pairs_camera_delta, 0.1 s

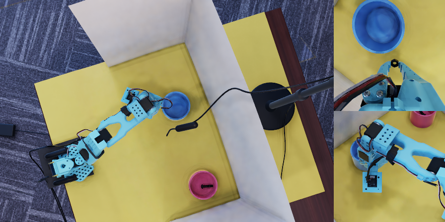R -35 -22 1433, 6 2 100, -39 92 1, 12. Camera 1494, 0 -7 -100

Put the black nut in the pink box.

position x=+6 y=+7 z=-7 rotation rx=+0.8 ry=+1.3 rz=-1.0 grip=-12
